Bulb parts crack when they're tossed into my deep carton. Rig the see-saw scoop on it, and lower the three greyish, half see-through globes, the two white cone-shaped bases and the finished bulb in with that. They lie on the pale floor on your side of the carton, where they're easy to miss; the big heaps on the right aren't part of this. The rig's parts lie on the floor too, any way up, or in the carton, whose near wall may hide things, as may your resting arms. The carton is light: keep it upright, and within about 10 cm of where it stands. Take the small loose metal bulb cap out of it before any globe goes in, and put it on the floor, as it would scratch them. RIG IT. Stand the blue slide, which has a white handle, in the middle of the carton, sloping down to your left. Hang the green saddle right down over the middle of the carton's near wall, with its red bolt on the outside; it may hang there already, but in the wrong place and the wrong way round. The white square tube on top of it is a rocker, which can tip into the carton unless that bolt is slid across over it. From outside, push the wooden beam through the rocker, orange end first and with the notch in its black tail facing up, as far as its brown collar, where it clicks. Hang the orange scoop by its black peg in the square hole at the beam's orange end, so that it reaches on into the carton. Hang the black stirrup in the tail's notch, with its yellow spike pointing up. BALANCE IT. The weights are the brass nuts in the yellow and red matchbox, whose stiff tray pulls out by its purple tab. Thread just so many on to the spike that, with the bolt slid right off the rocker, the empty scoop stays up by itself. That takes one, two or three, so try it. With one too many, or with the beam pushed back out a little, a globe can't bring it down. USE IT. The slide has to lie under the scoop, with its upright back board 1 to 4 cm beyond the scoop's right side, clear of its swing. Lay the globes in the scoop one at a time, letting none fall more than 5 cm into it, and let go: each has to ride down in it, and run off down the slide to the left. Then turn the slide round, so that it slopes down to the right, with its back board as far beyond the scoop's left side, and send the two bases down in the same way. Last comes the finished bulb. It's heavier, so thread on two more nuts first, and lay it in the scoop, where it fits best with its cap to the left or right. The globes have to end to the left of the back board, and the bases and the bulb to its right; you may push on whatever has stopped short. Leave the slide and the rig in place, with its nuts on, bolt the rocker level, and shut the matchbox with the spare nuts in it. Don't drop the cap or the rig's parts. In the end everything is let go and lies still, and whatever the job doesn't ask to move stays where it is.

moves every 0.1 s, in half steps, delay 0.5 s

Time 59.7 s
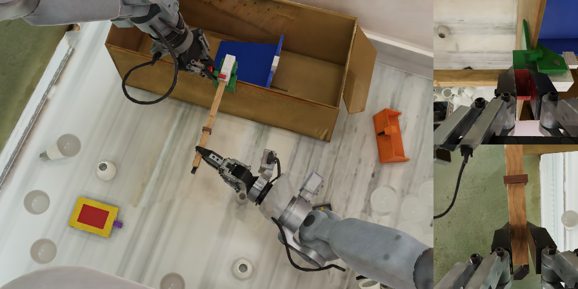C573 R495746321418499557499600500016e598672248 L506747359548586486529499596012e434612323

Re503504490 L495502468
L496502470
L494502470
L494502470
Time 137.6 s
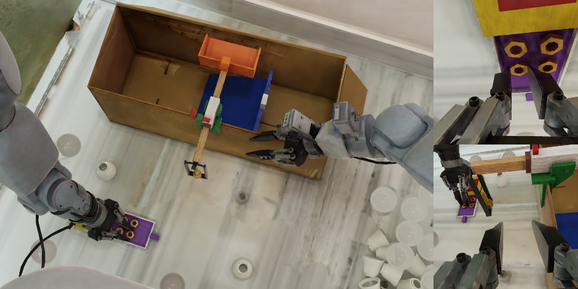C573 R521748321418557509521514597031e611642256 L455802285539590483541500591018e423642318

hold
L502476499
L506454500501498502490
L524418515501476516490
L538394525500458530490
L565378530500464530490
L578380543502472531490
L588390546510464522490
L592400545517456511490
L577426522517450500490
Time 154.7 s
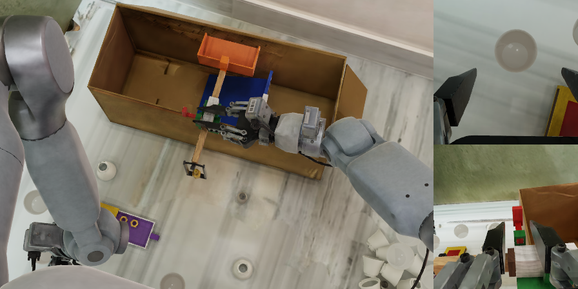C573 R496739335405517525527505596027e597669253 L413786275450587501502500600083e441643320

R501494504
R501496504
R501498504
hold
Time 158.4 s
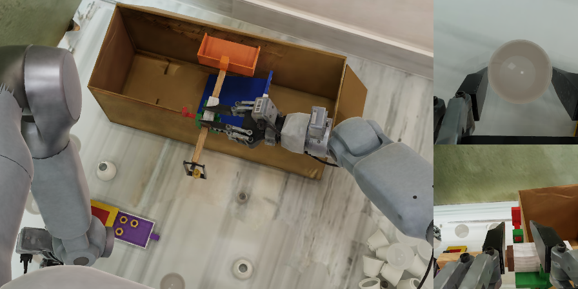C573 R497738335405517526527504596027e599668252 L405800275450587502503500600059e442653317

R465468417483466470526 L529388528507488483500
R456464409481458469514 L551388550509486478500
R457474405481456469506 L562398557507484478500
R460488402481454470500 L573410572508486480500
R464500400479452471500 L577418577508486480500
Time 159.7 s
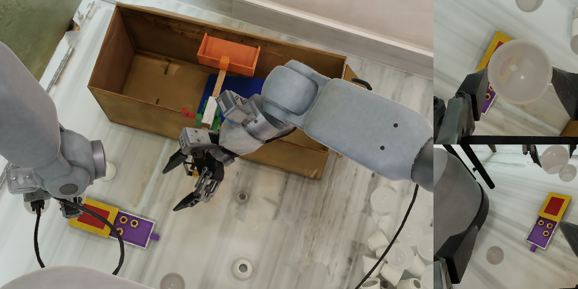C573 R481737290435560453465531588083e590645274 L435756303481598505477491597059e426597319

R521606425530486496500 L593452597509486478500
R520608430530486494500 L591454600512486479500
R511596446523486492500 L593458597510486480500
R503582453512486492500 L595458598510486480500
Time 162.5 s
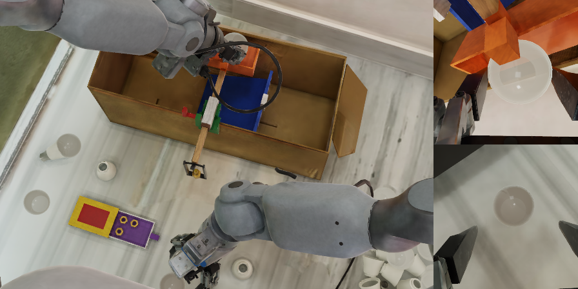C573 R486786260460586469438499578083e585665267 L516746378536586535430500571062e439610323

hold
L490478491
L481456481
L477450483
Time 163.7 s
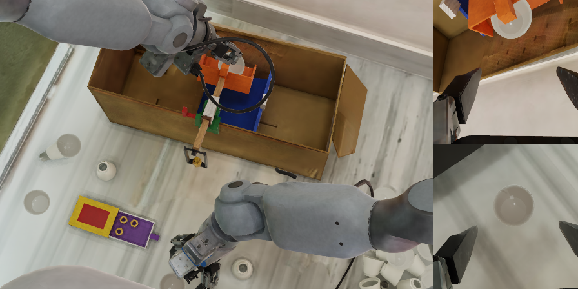C573 R486786260460586469438499578083e585665267 L513737374537586535430501572075e433602321

hold
hold
hold
hold
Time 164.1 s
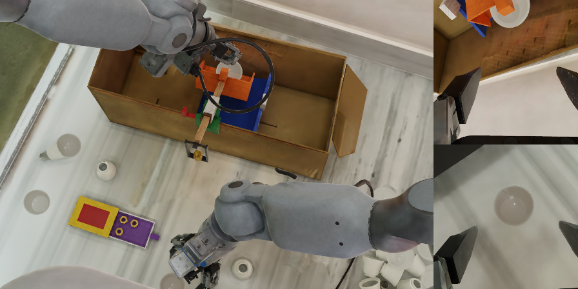C573 R486786260460586469438499578083e585665267 L512737374536586535430500572075e433602321

hold
hold
hold
hold
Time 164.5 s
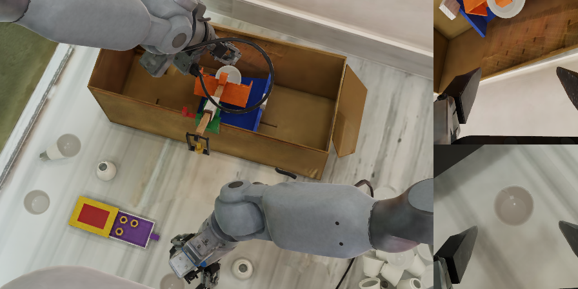C573 R486786260460586469438499578083e585665267 L512737374536586535430500572075e432602321

hold
hold
hold
hold
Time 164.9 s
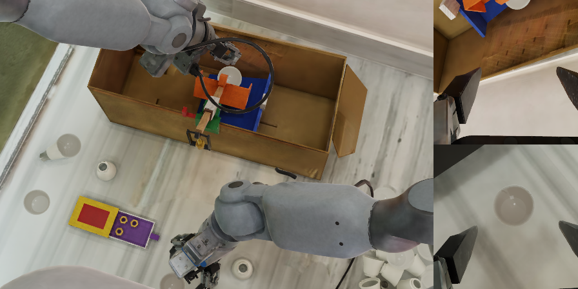C573 R486786260460586469438499578083e585665267 L512737374536586535430500572075e432602321

hold
hold
hold
hold
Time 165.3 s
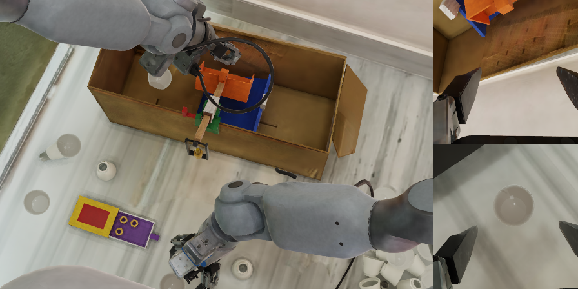C573 R486786260460586469438499578083e585665267 L512737374536586535430500572075e432602321

hold
hold
hold
hold
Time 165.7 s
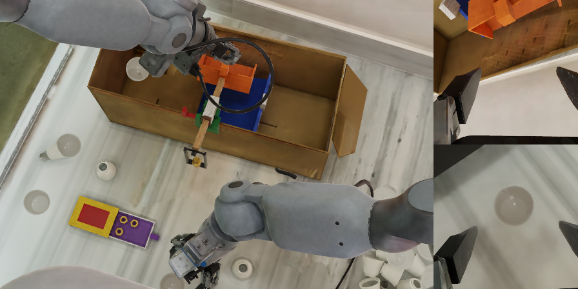C573 R486786260460586469438499578083e585665267 L512737374536586535430500572075e432602321

hold
hold
hold
hold
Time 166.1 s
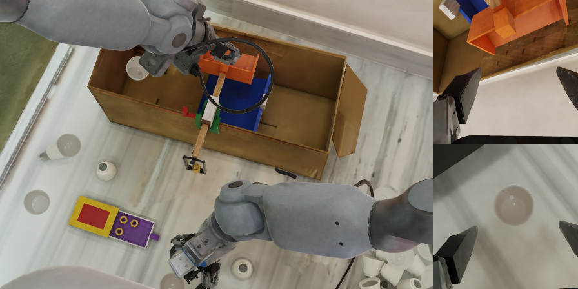C573 R486786260460586469438499578083e585665267 L512737374536586535430500572075e432602321

hold
hold
hold
hold
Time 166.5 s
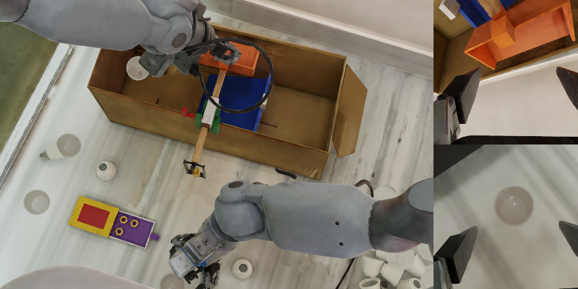C573 R486786260460586469438499578083e585665267 L512737374536586535430500572075e432602321

hold
R494514494
R487526487
R481534483
R481538483
R481540483
R483542482e480540477
R487538486e483540474
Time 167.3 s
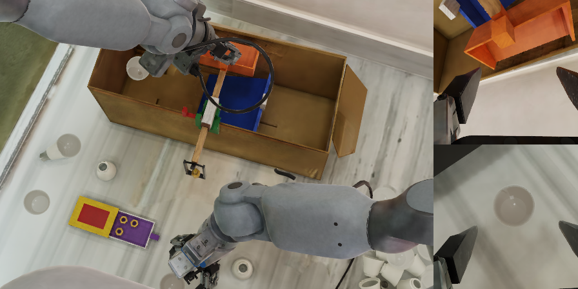C573 R485788259460586469438499578083e584667266 L512737374536586535430500572075e432602321

R483532487
R487518494
R495506498
hold
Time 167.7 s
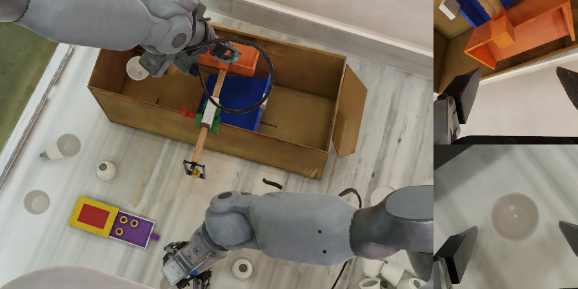C573 R482796256461587469437499578083e579672265 L512737374536586535430500572075e432602321

hold
R499500503500500500470
R499500503500500500470
R498500501500500500479
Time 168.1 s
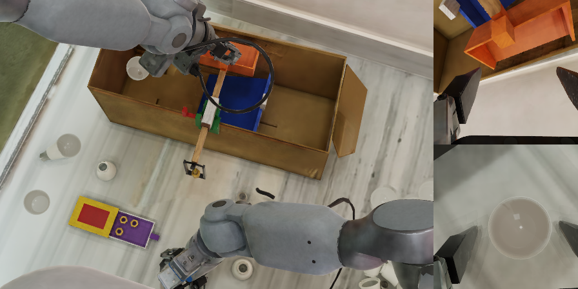C573 R480800254460586469438500578083e577676262 L512737374536586535430500572075e432602321

R500500500500500500494
R500500500500500500495
R500500500500500500495
R500500500500500500505
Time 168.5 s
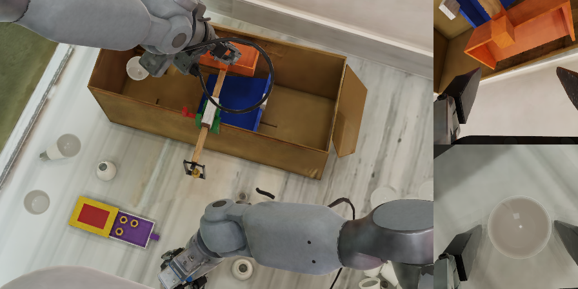C573 R480800254460586469438500578067e577676262 L512737374536586535430500572075e432602321

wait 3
L487488492499502504509
L475476483496504508509
L442482461492506513506
L412496441488508519500
L394516426484510522500
L394526425485512524500
L393536423483512525500
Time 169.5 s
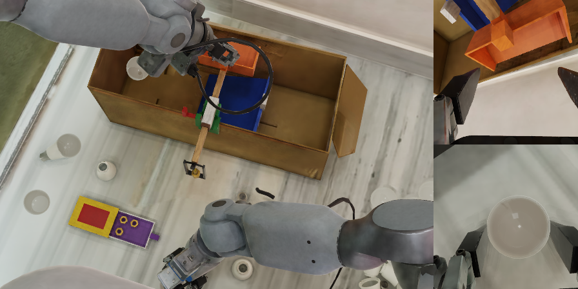C573 R480800254460586469438500578059e577676262 L509735373534588534431499572082e430599320

L394540425483510525500
L393546429485510524500
L394548426485510524500
L394552425483510525500
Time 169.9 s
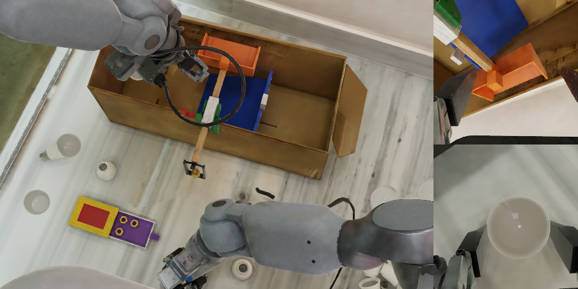C573 R480800254460586469438500578059e577676262 L489737360522595523437495577083e425593317

L396556424483512525500
L396558426483512525500
L396558424483510525500
L396560426483510525500
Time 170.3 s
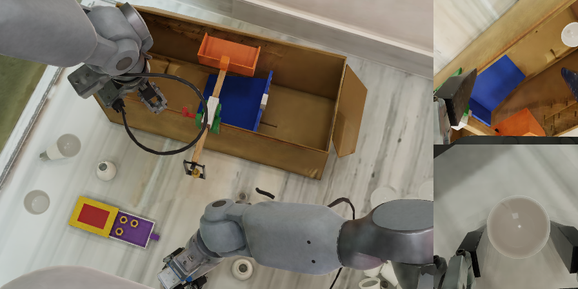C573 R480800254460586469438500578059e577676262 L467745346506599512444493583083e424592317

L397562428483510525500e547546520
L398564431484510527500e554556522
L394566433484512527500
L398570436483512525500
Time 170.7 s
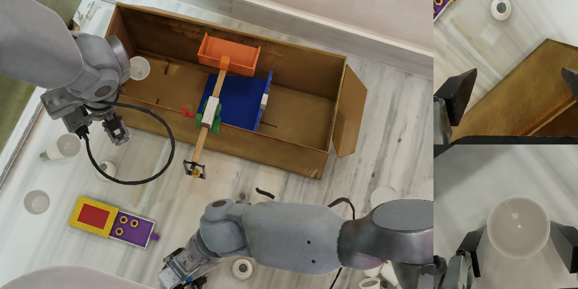C573 R480800254460586469438500578059e577676262 L446756331489599501452494588083e426597319

L403570438483510525500
L422566453488510521500
L437562465489508518500
L459546480494506513500e533562497
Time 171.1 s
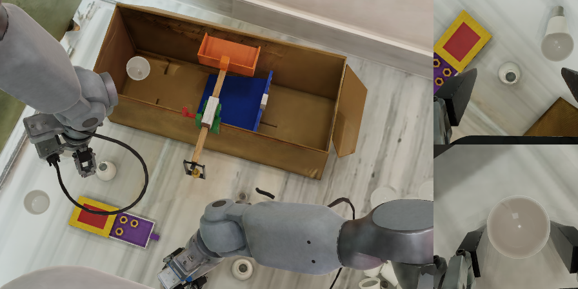C573 R480800254460586469438500578059e577676262 L425769317471595492460496592083e433608322

L478532493496504508500e527542497
L491516499
L497506499
hold
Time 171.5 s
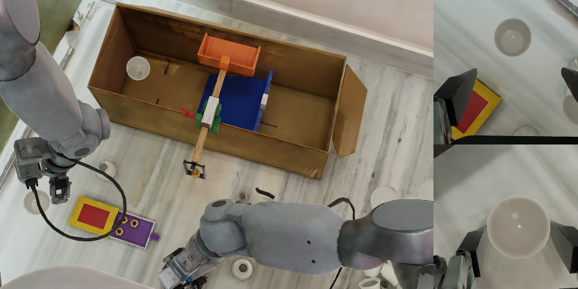C573 R480800254460586469438500578059e577676262 L408782307456588485467499594083e438623323

hold
R501474502502498499500
R501450502
R503410514511488496500
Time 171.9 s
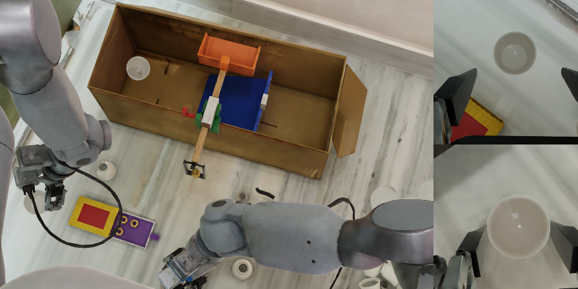C573 R480800254460586469438500578059e577676262 L405786306453587485468499595083e441629323

R507380527519480493500
R508370548524476496500
R515378562523476494500
R520386578523476494500
R520392588525476493500e512414534
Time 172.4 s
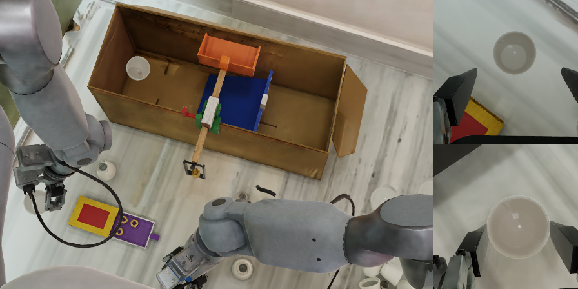C573 R481792256464588471435499576059e580670265 L406786306453587485469500595083e442630323

R524400595525476493500e509418526
R523404598523476494500
R528412607525478492500
R528416611525478493500
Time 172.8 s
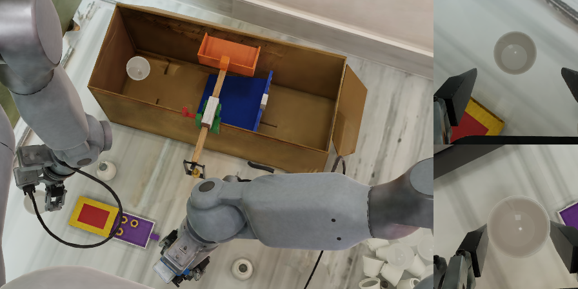C573 R484767267472594479423491563059e584653274 L406786306452587485469500595083e442630323

R529422615525478493500
R532426618525478492500
R533432622525478492500
R535438626527480493500e504454499
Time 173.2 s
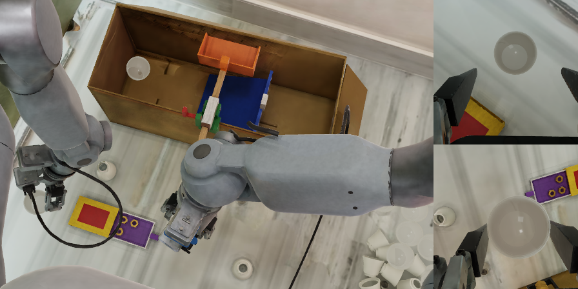C573 R490749287480598491413486547059e585636279 L406786306453587485469500595083e442630323

R537448627525480492500e502464499
R537454627523480492500
R535462634525480492500
R537470633525480492500
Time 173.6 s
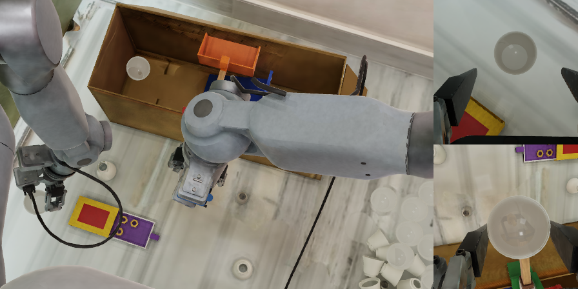C573 R496734309485599505405485528059e585622282 L406786306453587485469500595083e442630323

R539486632525480492500
R542498634523480492500
R540520628523480492500
R541538625523482492500e477542512
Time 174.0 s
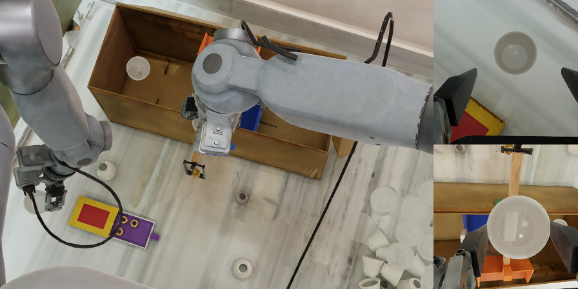C573 R503725335489597520401487509059e584615282 L406786306453587485469500595083e442630323

R535574602520482491500e474564511
R531594589521482493500
R519594542513488495500
R516578509507494496500
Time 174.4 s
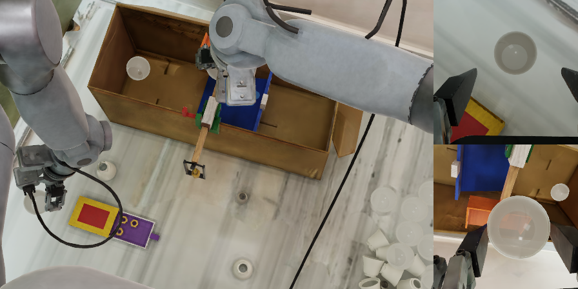C573 R509723362489593536401492490059e581616284 L406786306453587485469500595083e442630323

R502556493
R499544490e502544493
R501522496e506534492
R499508496
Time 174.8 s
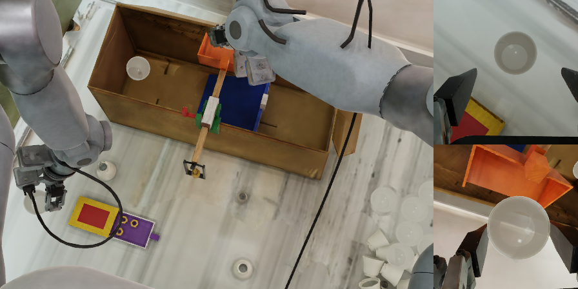C573 R515739380488587547403499477059e576626286 L406786306453587485469500595083e442630323

hold
hold
hold
R500500500500502500517
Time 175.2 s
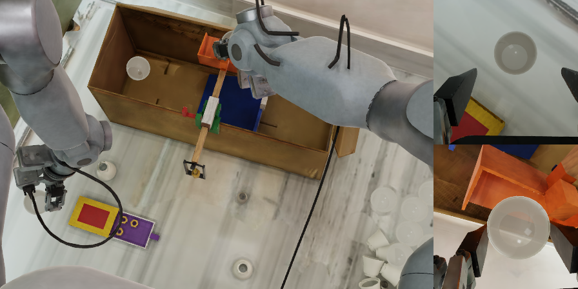C573 R515748378488587548403500474059e575632285 L406786306453587485469500595083e442630323

R502502499500502500517
R500502500500500500513
hold
hold
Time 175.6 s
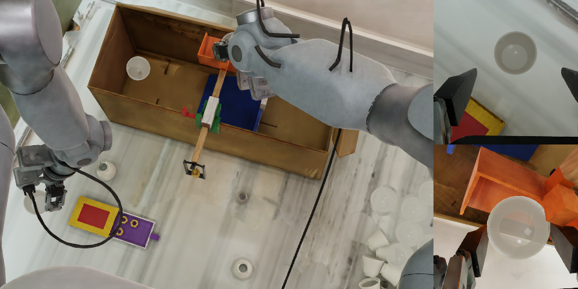C573 R515747379488587548403500475059e575634285 L406786306453587485469500595083e442630323

hold
hold
R502478487
R506456475
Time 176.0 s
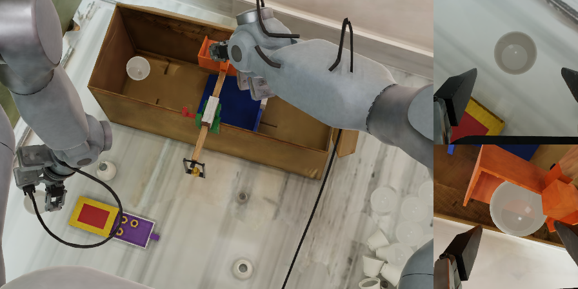C573 R515747379488587548403500475075e575634285 L406786306453587485469500595083e442630323

R504446475
R501448478
R497470486e524494490
R497486497e513506494
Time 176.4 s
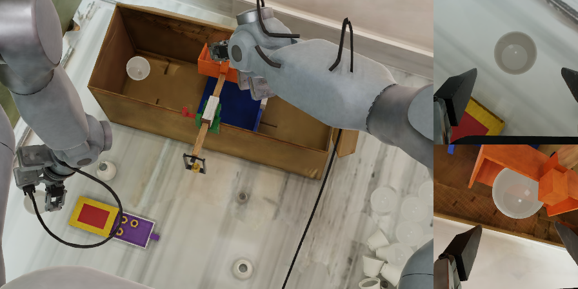C573 R515747377489587548403501475075e577632284 L406786306453587485469500595083e442630323

R495500498
R497500499
hold
hold
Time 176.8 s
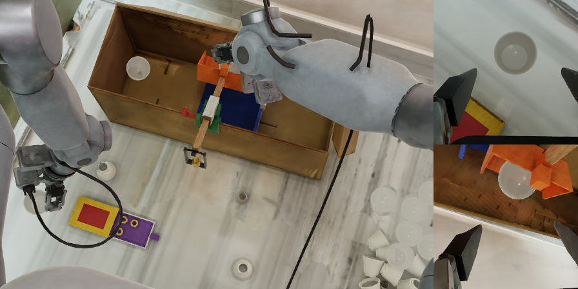C573 R517738373489587548403501475075e582628283 L406786306453587485469500595083e442630323

hold
hold
hold
hold
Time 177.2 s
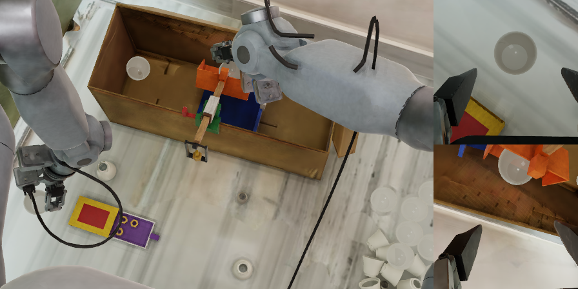C573 R516738373488587548403500475075e583629282 L406786306453587485469500595083e442630323

hold
hold
hold
hold
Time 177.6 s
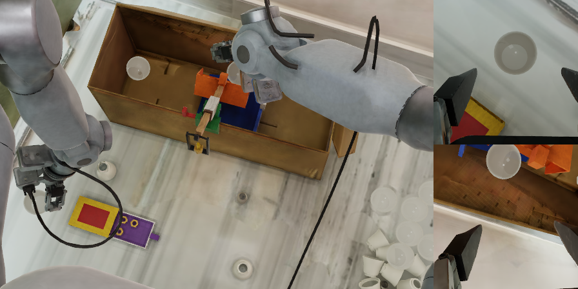C573 R516738373488587548403500475075e583629282 L406786306453587485469500595083e442630323

hold
hold
hold
hold
